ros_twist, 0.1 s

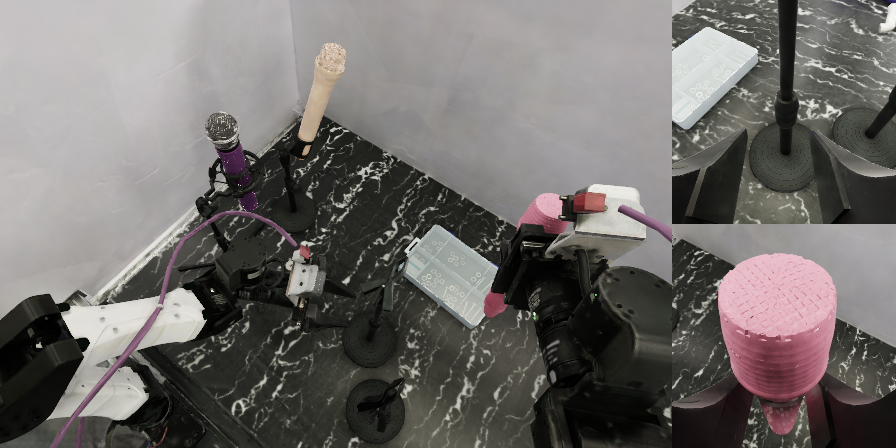R 459 -54 412, 82 48 -30, 51 -86 2, 35. L 333 111 169, 47 -87 -12, -88 -48 -1, 48. Camera 149 -3 853, 39 29 -87, 61 -79 0

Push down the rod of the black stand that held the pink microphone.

right_twist: {linear: {x: 0.012, y: -0.101, z: -0.070}, angular: {x: -0.09, y: 0.30, z: -0.13}}
right_gripper: {position: 0.000}
left_twist: {linear: {x: -0.003, y: 0.034, z: 0.088}, angular: {x: 0.01, y: -0.02, z: -0.10}}
left_gripper: {position: 0.048}
